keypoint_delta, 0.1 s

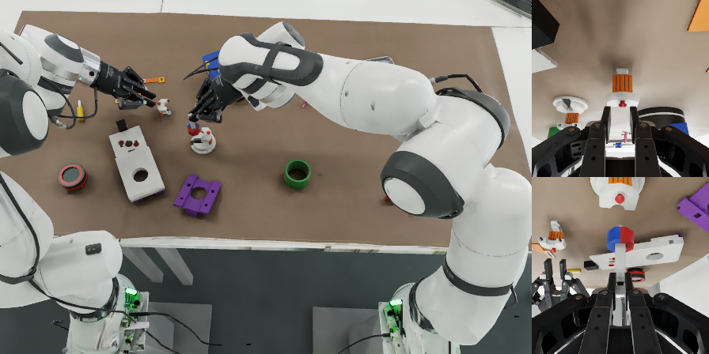R -168 886 612, -70 70 -14, 19 0 -98, 12. L -309 956 714, 70 71 4, -6 0 100, 24. Camera 1031, 2 90 44, 100 -2 0

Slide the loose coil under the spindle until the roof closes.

R489507506505502488501502511 L498501503501500495500500504
